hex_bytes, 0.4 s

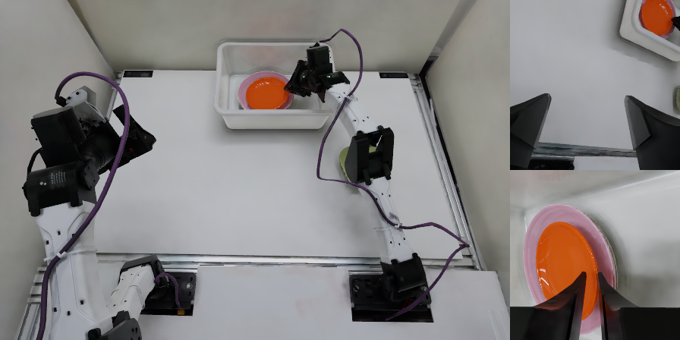R 118 815 745, -34 63 70, 86 50 -4, 14. L -271 581 363, 7 59 81, 89 -41 22, 87. Camera 877, 0 89 46, 100 0 0

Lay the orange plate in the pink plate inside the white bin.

7EC81880E8018097FCD02800800800800800800013
